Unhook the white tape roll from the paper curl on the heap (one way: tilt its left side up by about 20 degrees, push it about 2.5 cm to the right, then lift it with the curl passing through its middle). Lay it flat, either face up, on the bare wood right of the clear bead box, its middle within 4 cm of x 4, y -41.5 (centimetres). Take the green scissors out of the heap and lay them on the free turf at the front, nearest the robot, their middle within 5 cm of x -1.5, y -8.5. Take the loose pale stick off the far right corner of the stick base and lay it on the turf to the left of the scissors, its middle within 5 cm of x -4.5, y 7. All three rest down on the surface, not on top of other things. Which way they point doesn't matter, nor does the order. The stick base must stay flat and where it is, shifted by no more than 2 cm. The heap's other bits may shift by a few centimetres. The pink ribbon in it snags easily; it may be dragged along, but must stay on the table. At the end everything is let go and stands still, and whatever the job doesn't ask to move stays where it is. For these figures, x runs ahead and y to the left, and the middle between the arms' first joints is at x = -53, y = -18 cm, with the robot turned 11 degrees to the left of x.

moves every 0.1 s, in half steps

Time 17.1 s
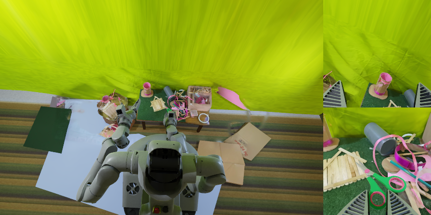C561 R522830417497564577600503502029e549775273 L452760406505539592595469508119e398753264

R505506484499430494490
R508504491502430494490
R515504494502430494490
R516502500502438494490
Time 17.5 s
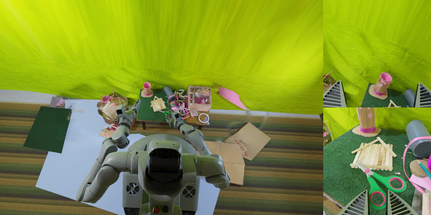C561 R520832414461564566587502550029e580775280 L452760406505539592595469508119e398753264

R521502506504444495490
R512512505503464497490
R513524506503482497490
R503534503501492498490
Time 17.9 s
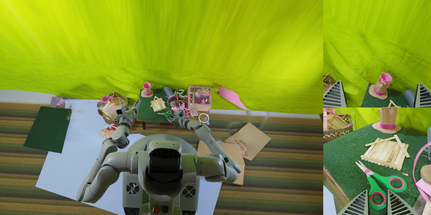C561 R521836413447564556573501568029e594770287 L452760406505539592595469508119e398753264

R505538504
R503522503
R499506502
hold
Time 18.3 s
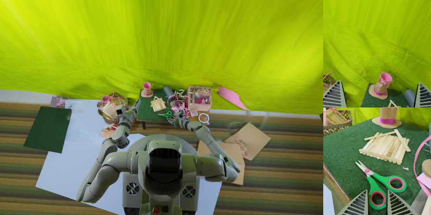C561 R521840413447564555573501569029e593770287 L452760406505539592595469508119e398753264

hold
R500496503500500500514
R500496503500500500512
R499478502500500500512
R500462500
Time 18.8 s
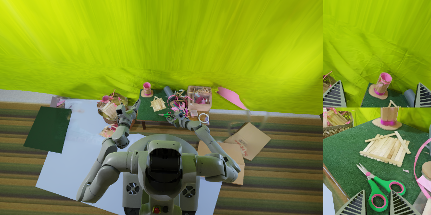C561 R521837414447564555573501569038e593770289 L452760406505539592595469508119e398753264

R486458520502500501500
R474466535
R449474569505498504496
R434482593506498505500
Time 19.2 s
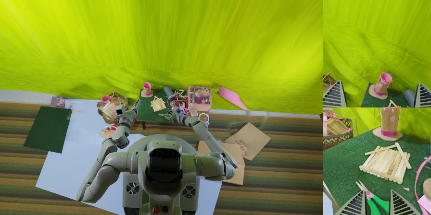C561 R514833422446563555572501569037e589771296 L452760406505539592595469508119e398753264

R430484614509498505495
R432482620509498505495
R443494626506498505495
R453502630506498505494
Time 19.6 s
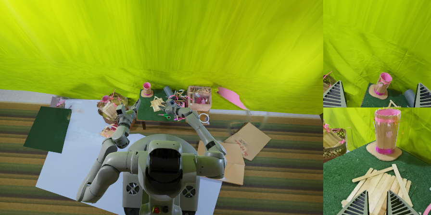C561 R502834444443559556571501571029e576770315 L452760406505539592595469508119e398753264

R466506620507498504493
R472506607506498502495
R481502577
R483498556503500503500
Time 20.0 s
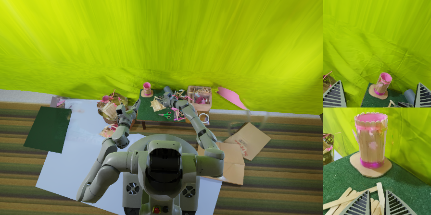C561 R498836461441557557570500571023e564763331 L452760406505539592595469508119e398753264

R489496530
R494496511
R496496502
hold
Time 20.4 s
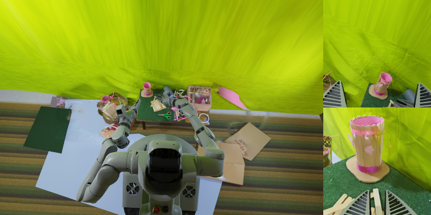C561 R497836464441556558570501571023e561761334 L452760406505539592595469508119e398753264

hold
R497504503
R495506503
R496506505
R495506506
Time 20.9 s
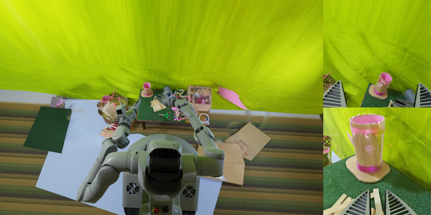C561 R497837464441556558570500571023e560760335 L452760406505539592595469508119e398753264

R495508506
R495504503
R496504502
R499506502
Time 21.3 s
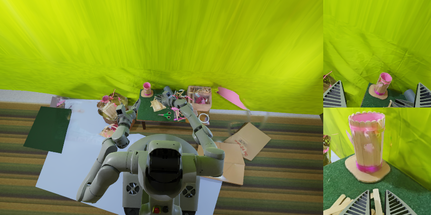C561 R496838465441556558570500571023e558759336 L452760406505539592595469508119e398753264

R499506502
R499504502
hold
R500504500
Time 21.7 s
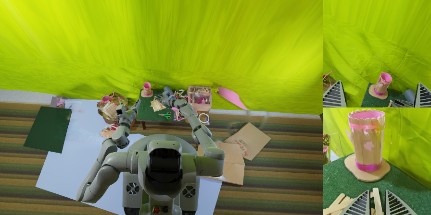C561 R496839465441556558570500571023e557758337 L452760406505539592595469508119e398753264

R500504500
R500504500
R499504502
R499504502
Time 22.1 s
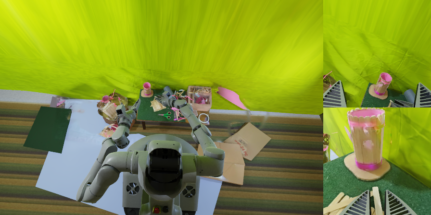C561 R496840465441556558570500571023e556758337 L452760406505539592595469508119e398753264

R500504500
R500500500
hold
hold
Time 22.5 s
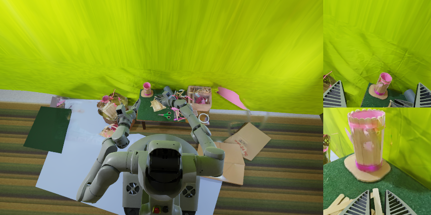C561 R495840465441556558570500571023e555757337 L452760406505539592595469508119e398753264

hold
R501502498500500500495
R501502498500500500495
R501502498500500500492
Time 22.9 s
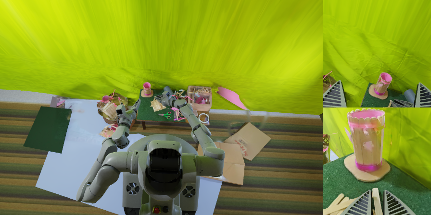C561 R496840465441556558570500571017e555757337 L452760406505539592595469508119e398753264

R500502500500500500492
R500502500500500500493
R500502500500500500495
R500500500500500500495
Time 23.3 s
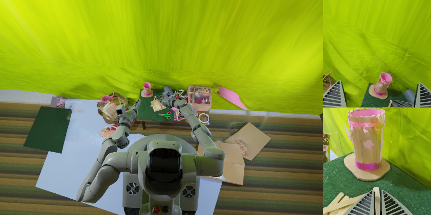C561 R496840465441556558570500571009e555757337 L452760406505539592595469508119e398753264

R500500500500500500495
R500500500500500500495
R500500500500500500495
R500500500500500500506
hold
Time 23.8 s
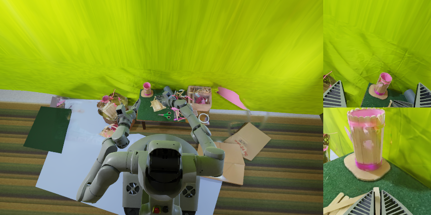C561 R496840465441556558570500571009e556758337 L452760406505539592595469508119e398753264

hold
hold
R501480498
R501462496
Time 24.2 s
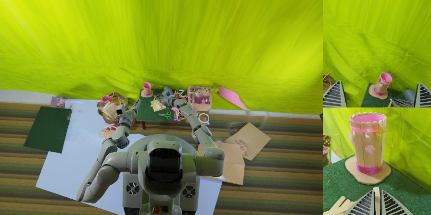C561 R495837465440556558569500572009e557759336 L452760406505539592595469508119e398753264

R490472471
R474488450499498502500
R448500416497494500500
R433504399497494500500
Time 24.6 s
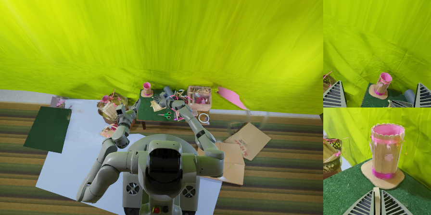C561 R488832456439555557568499574009e563765327 L452760406505539592595469508119e398753264

R422508387496492502500
R422512384496492502500
R428510395499494502500
R433510401500494500500
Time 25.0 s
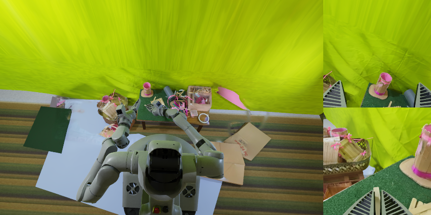C561 R471832433436555553563499577009e564772314 L452760406505539592595469508119e398753264

R454518426
R468524448497496500500e484512466
R486532473e482506480
R493536486
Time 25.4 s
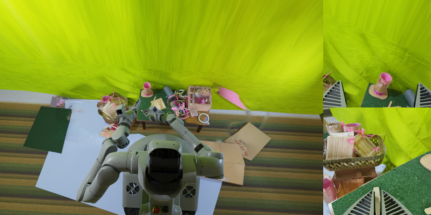C561 R467838427435556552562500578009e562774309 L452760406505539592595469508119e398753264

R500524497
R500510497
R498502496
R498502496
R498502496
R498502496
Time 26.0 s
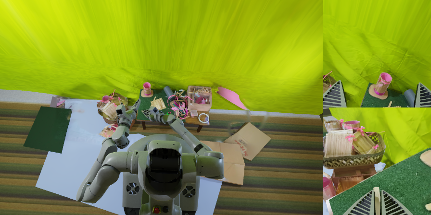C561 R467839427435556552562500578009e562774309 L452760406505539592595469508119e398753264

hold
hold
R500498500500500500514
R500498500500500500514
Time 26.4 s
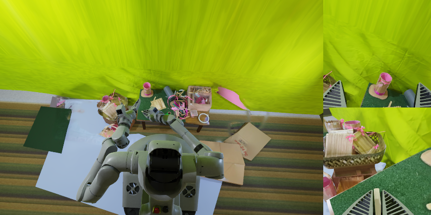C561 R467839427435556552562500578016e562774308 L452760406505539592595469508119e398753264

R500480500500500500510
R503462500
R528448482500502500521
R552444462498502499521
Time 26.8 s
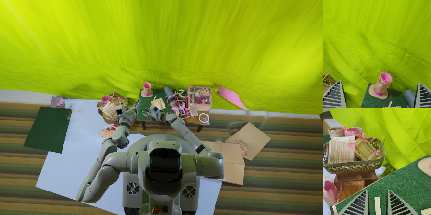C561 R469830425435555552562500578034e565774306 L452760406505539592595469508119e398753264

R565452449498500499533
R566456448498500499523
R551472457497500500521
R535482467497500500511
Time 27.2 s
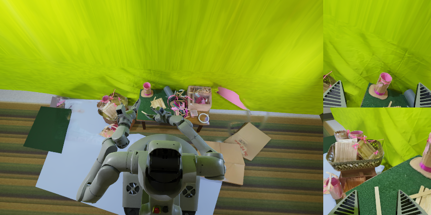C561 R480821417435555552562500578065e575775299 L452760406505539592595469508119e398753264

R520494482498500499507
R509500492
R503502497
hold
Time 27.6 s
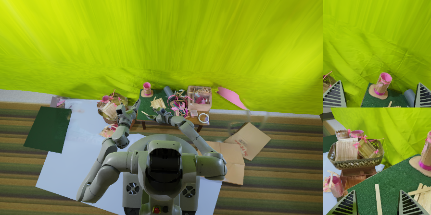C561 R481821415435556552562500578068e577775298 L452760406505539592595469508119e398753264

hold
hold
hold
hold
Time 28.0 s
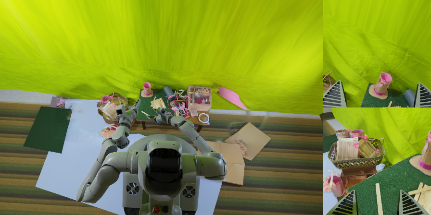C561 R481821415435556552562500578068e577775298 L452760406505539592595469508119e398753264

hold
hold
hold
hold
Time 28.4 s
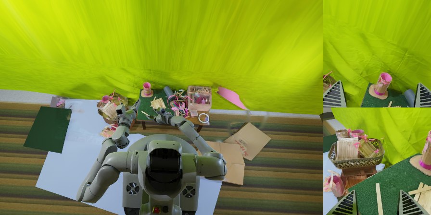C561 R481821415435556551562500578068e577775298 L452760406505539592595469508119e398753264

hold
hold
hold
hold
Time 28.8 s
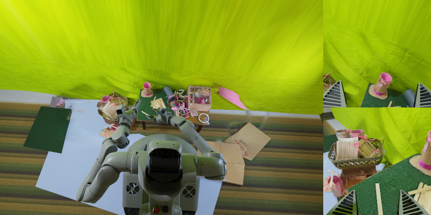C561 R481821415435556552562500578068e577775298 L452760406505539592595469508119e398753264

done
